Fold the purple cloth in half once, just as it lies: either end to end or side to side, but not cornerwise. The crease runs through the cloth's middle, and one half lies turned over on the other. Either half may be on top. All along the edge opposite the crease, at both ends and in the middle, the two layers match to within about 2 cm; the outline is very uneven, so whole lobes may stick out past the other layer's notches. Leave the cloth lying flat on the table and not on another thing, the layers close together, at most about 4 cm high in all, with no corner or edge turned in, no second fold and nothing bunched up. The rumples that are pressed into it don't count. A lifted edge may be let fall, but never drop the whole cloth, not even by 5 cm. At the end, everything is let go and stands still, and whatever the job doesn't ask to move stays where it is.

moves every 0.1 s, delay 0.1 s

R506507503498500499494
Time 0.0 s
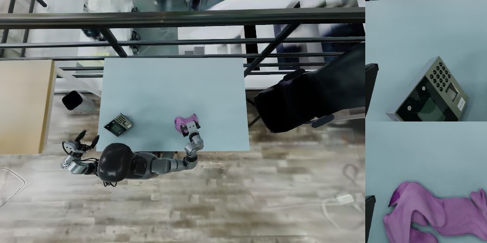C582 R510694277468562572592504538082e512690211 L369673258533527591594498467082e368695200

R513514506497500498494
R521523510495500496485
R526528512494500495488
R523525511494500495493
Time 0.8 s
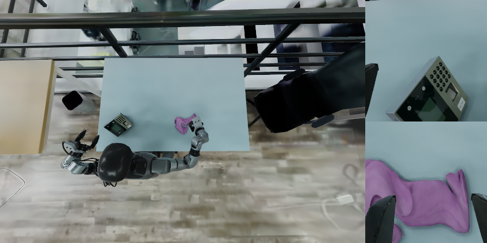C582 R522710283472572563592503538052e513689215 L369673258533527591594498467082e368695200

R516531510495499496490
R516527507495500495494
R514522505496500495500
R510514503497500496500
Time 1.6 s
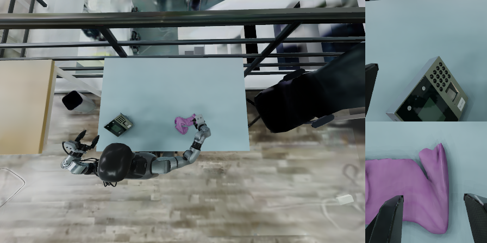C582 R529726287476580555592501539042e513688221 L369673258533527591594498467082e368695200

R504506503499500498500
R504505504
R504505504
R504505503500500498500
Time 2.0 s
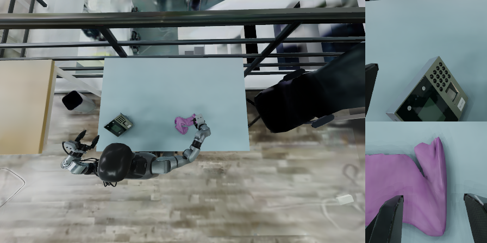C582 R530729288476581553592501539042e512689223 L369673258533527591594498467082e368695200

R503502503
R502499503
R501498503
R501497503
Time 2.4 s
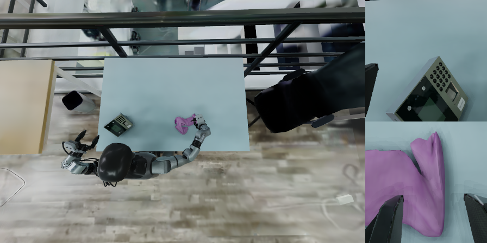C582 R531731288477582553592501539042e512689224 L369673258533527591594498467082e368695200

R501497503
R501497503
R501497502
R501498502
R501498501
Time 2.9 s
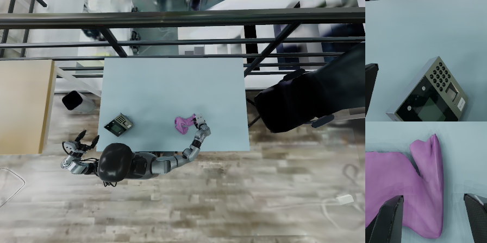C582 R531730288477582553592500539042e512689224 L369673258533527591594498467082e368695200

hold
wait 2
R501505499
R501509499
R501510499
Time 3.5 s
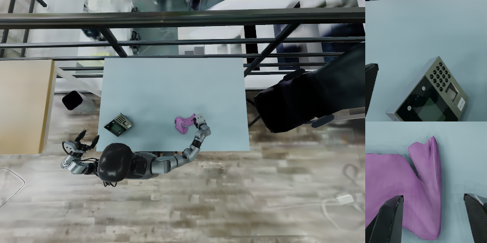C582 R531730288478581554592499539042e512689224 L369673258533527591594498467082e368695200

R499509499
R498509500
R498510500
R498509500
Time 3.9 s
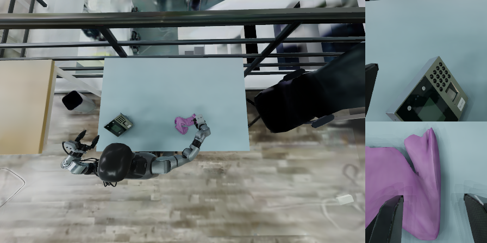C582 R532733288478581554592499539042e511689224 L369673258533527591594498467082e368695200

R498509500499500500491
R498509500499500500491
R498507500499500500463
R498504500500499501467
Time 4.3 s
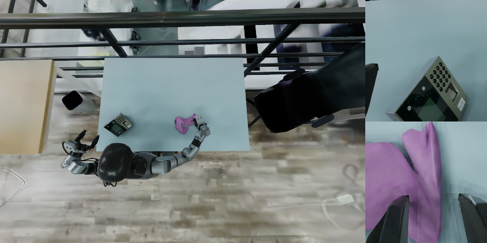C582 R532735288479582553592499539026e511690225 L369673258533527591594498467082e368695200

R497503499500499501482
R497503499499500501492
R497503499499500501492
R497503499499500501492
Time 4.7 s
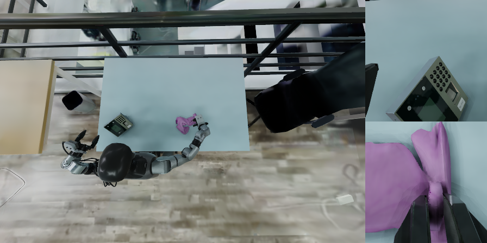C582 R532736288479582554592498539009e511690225 L369673258533527591594498467082e368695200

R497502499
R498502499
R498502499
R499502499
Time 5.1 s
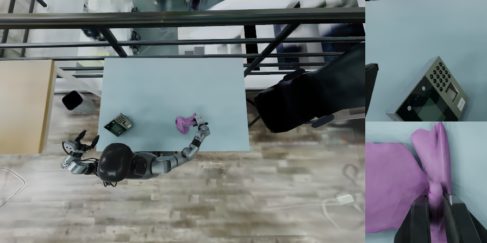C582 R531736288478582554592499539009e511690225 L369673258533527591594498467082e368695200

R499502499
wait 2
R499494499
R499487499
R497475498500498500492
R496464500501497500492
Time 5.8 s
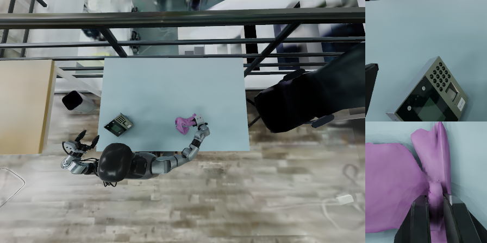C582 R531735287478583552592500539009e511690224 L369673258533527591594498467082e368695200

R487454498503495500492
R478451494503495500492
R470456491503495500492
R467463491503495500492
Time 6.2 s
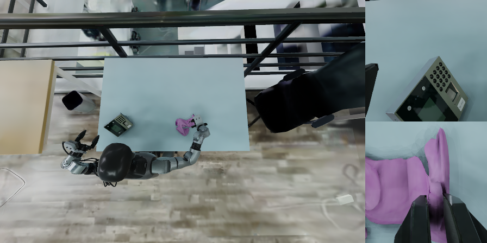C582 R526723284476583550590500543009e514687219 L369673258533527591594498467082e368695200

R470471491503496501492
R469478490503496500492
R467484488502496500492
R470489489502496499492
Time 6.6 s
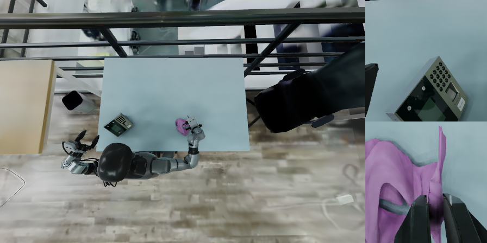C582 R514715280473582549588500548009e514687214 L369673258533527591594498467082e368695200

R471497488502497499492
R470504487502497499492
R475505489502497499492
R478511491502497498492
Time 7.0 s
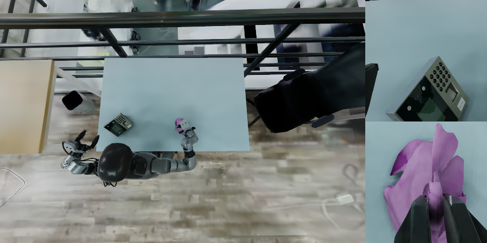C582 R502716275469582548585502552009e512690211 L369673258533527591594498467082e368695200

R479519491502497498492
R483518492502497498492
R487521495502496497492
R489526497502496497492
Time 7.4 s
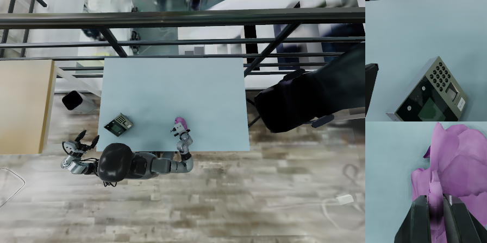C582 R494723271467582547583502555009e508695207 L369673258533527591594498467082e368695200

R492528498502496497492
R497525500502497497492
R501514501502498497515
R502505501501499498515
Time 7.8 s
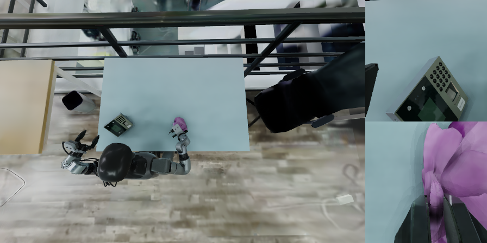C582 R491732270466582546581501558010e504697203 L369673258533527591594498467082e368695200

R503500501501499498511
R503499501
R503498502
R503498502
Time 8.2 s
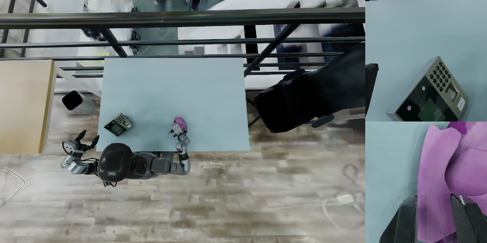C582 R491733270466582546581501559022e504697203 L369673258533527591594498467082e368695200

R502498501
R501492501501500500515
R501486501501500500515
R507474499500501500524
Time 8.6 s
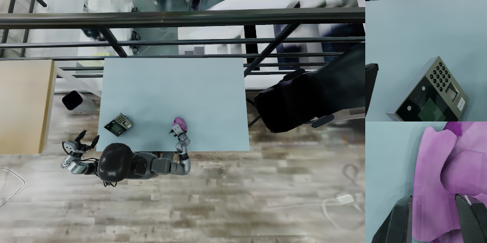C582 R492732270467582547581498559032e505696203 L369673258533527591594498467082e368695200

R511465497500500501518
R515459496500500502526
R515457496500500503518
R514463497500501502521
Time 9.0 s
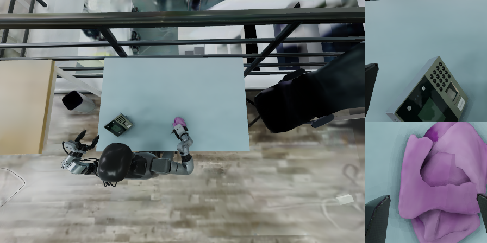C582 R497720270469582548581497559065e509692205 L369673258533527591594498467082e368695200

R511469498500501502514
R506482498499500503507
R502491499
R500498499
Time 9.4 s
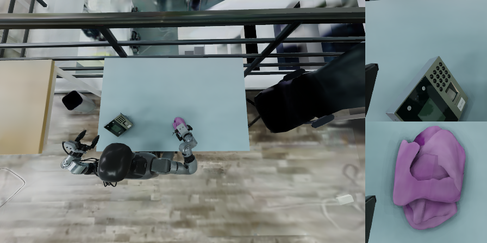C582 R500710269468582548581497559081e513687206 L369673258533527591594498467082e368695200

hold
hold
hold
hold
hold
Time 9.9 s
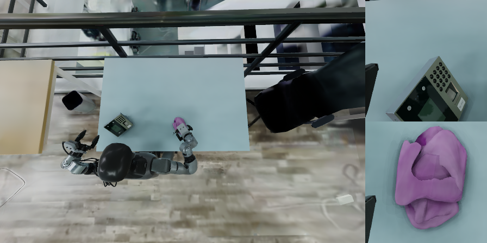C582 R501710269467582547581499559081e513687206 L369673258533527591594498467082e368695200

hold
hold
hold
hold
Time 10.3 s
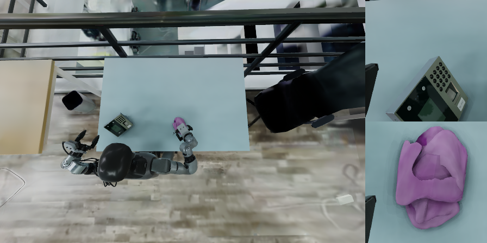C582 R500710269467582547581499559081e513687206 L369673258533527591594498467082e368695200

hold
hold
hold
hold
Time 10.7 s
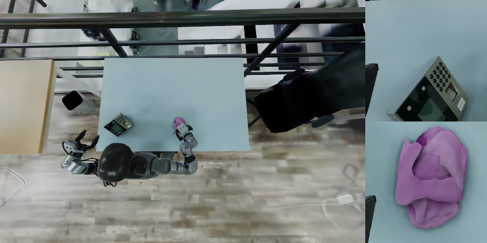C582 R500710269467582547581499559081e513687206 L369673258533527591594498467082e368695200

hold
hold
hold
hold
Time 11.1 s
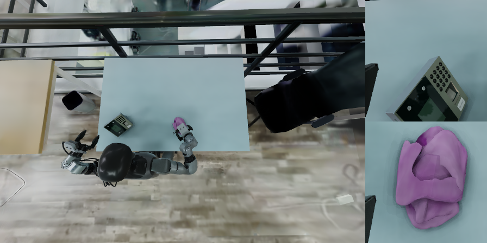C582 R500710269467582547581499559081e513687206 L369673258533527591594498467082e368695200

done
